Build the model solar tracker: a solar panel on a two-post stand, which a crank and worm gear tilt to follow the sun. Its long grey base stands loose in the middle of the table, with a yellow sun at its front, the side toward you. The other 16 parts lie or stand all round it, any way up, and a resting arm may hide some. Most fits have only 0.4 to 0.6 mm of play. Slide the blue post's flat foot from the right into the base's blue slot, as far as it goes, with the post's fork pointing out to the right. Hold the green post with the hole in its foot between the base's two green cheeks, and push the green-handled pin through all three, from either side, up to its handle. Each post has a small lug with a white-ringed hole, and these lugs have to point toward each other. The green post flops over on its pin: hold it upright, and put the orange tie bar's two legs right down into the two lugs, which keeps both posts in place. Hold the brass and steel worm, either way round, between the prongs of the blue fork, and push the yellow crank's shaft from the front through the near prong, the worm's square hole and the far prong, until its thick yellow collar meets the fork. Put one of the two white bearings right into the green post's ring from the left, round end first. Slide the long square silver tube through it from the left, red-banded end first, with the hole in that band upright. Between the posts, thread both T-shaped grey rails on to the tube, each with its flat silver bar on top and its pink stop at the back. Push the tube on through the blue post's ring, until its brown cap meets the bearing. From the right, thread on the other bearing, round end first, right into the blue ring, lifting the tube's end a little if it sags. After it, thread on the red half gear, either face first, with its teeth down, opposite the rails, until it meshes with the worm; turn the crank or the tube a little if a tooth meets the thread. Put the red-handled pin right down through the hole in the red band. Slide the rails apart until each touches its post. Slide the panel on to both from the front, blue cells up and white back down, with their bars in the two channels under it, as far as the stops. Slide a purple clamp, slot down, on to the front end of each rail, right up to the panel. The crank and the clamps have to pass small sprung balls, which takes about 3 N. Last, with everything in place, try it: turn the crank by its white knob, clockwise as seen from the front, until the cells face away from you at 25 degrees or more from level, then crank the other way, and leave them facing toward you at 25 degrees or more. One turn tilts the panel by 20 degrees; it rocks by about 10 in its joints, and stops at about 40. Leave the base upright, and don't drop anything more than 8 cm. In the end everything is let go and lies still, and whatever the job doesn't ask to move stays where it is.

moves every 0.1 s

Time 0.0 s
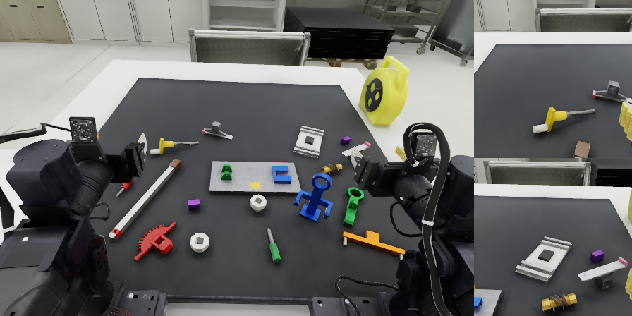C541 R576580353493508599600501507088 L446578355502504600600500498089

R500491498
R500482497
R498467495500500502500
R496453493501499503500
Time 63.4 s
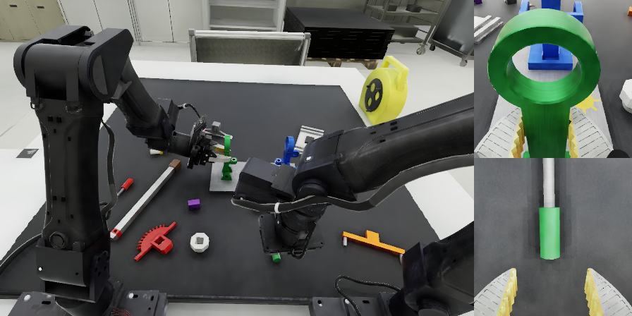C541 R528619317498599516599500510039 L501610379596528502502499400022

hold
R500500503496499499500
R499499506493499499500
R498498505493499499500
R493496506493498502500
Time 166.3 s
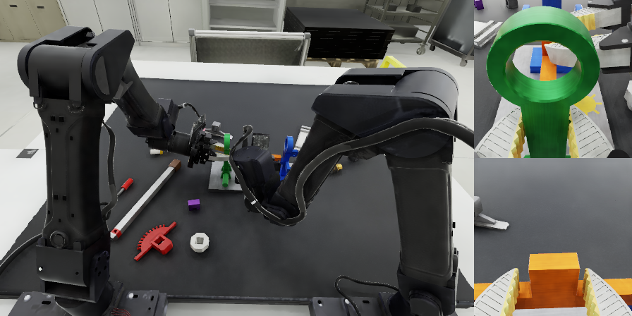C541 R518607381505522598600502495036 L501609380596526502501501400022

R502504501
R501504501
R501504501
R501504501
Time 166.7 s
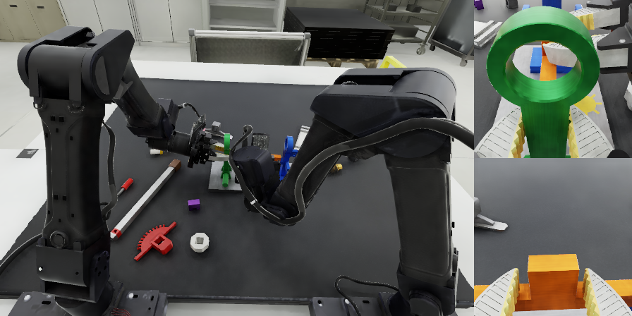C541 R518607381505521598600502494036 L501609380596526502501501400022

R501503500
R501503500
R501503500
R499498496 L500501500500500500514
R497494492500499500500 L500501499500500500514
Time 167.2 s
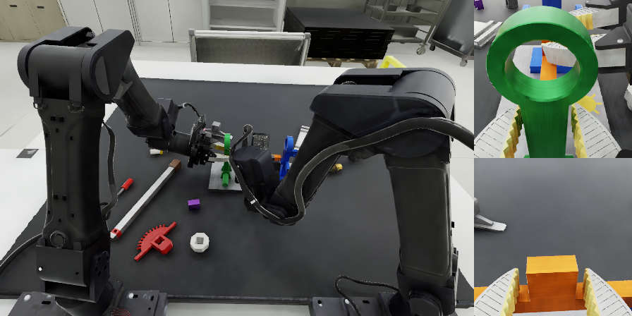C541 R518607381506521598600502494036 L501609380596526501501501400032

R497490484 L500501500500500500507
R497488477
R497486468 L493498501
R496484466502500503500 L487497501
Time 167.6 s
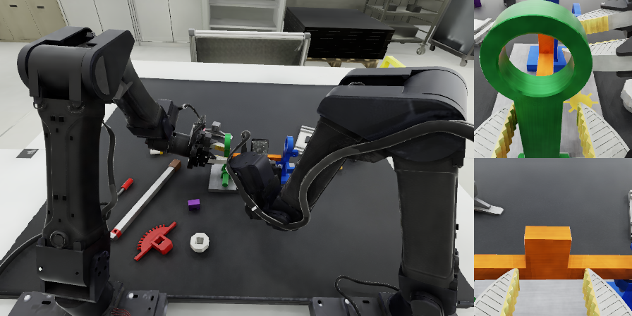C541 R519609376506525597600496495036 L501610379596527501501500400035

R495476470504501506500 L483494503
R496474481505502507500 L487492508506500499500
R498476489505502507500 L488490507508501498500
R499481493505501506500 L489490507507501498500
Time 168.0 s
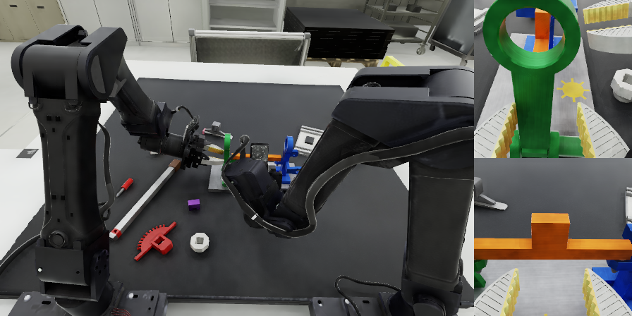C541 R518608370506525597600496494036 L496610378596529501502495400036

R498482493504501506500 L487489508507501498500
R497482494504500505500 L489489508507501498500
R496481494504500506500 L490490508508501498500
R497485496503500504500 L490492507507501497500
